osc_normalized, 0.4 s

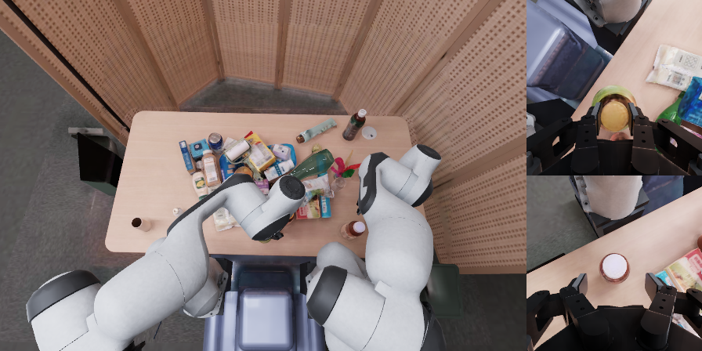R 217 -361 216, -35 18 -92, 46 89 0, 67. L 161 18 239, -14 20 -97, 82 57 0, 29. Camera 3 18 1154, 36 1 -93, 3 -100 0

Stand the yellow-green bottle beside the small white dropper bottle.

[0.000, 0.000, 0.000, 0.000, 0.000, 0.000, -0.57, 0.001, 0.000, 0.026, 0.000, 0.000, 0.000, 1.00]
